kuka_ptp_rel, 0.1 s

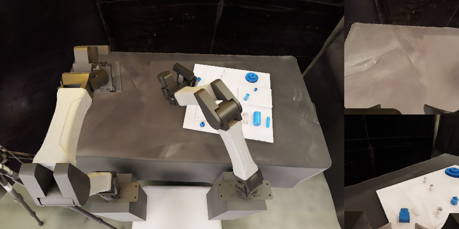R joints 36 133 84 12 73 37, 498 -86 33, 74 -65 -17, -66 -75 -1, 39. L joints -1 73 72 -43 -1 -1, 333 248 212, 72 0 -69, 0 -100 0, 73. Camera -145 14 821, 51 0 -86, -1 -100 -1

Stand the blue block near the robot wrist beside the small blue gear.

R: PTP_REL {A1 -0.01, A2 0.01, A3 -0.11, A4 0.07, A5 -0.01, A6 -0.04}
R: GRIP(40.6)
